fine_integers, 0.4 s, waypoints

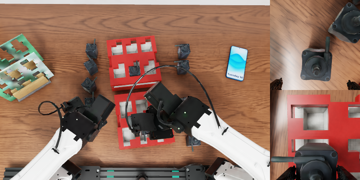R 153 -17 155, -4 39 -92, 99 13 2, 42. L 181 198 110, 29 22 -93, 59 -81 -1, 63. Camera 31 31 903, 32 0 -95, -1 -100 0
15280,-1720,15542,-18595,-21264,-3944,4170,18123,19777,10960,-28283,-9157,-5224,6267

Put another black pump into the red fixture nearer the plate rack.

15440,-1388,14143,-18773,-21411,-3378,0,18091,20360,8519,-28351,-8907,-5288,7468
